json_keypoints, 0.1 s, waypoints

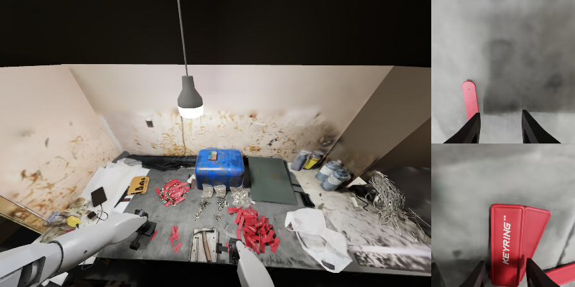R 361 -50 21, 21 -2 -98, 97 -12 21, 34. L 453 478 21, 1 0 -100, 19 98 0, 35. Base. Camera 153 61 940, 81 0 -58, 0 -100 0
{"right": {"points": [336.1, -47.5, 138.8, 334.9, -46.9, 15.8, 387.2, -53.4, 27.0]}, "left": {"points": [451.6, 477.3, 141.1, 458.2, 504.6, 21.2, 447.5, 450.4, 21.0]}, "base": [0.0, 0.0, 0.000]}

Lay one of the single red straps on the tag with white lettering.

{"right": {"points": [336.4, -47.7, 138.8, 334.6, -46.9, 15.8, 387.4, -53.8, 27.0]}, "left": {"points": [450.7, 459.2, 144.6, 458.0, 484.8, 24.2, 447.1, 429.6, 25.0]}, "base": [0.0, 0.0, -0.001]}
